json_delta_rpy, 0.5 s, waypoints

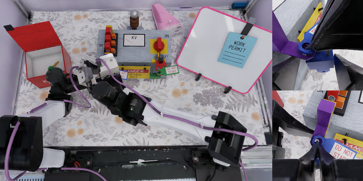R 316 120 199, 89 28 -36, 31 -95 1, 4. L 320 123 156, 28 -96 -4, -96 -27 -7, 57. Camera 22 27 893, 31 -1 -95, -3 -100 0

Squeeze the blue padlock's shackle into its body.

{"right": {"position": {"x": 0.5, "y": 0.8, "z": 5.7}, "rotation": {"roll": 1.3, "pitch": -0.9, "yaw": -0.3}, "grip": 0.00}, "left": {"position": {"x": -3.7, "y": 5.6, "z": -35.9}, "rotation": {"roll": 3.5, "pitch": 6.4, "yaw": 1.7}, "grip": 0.63}}
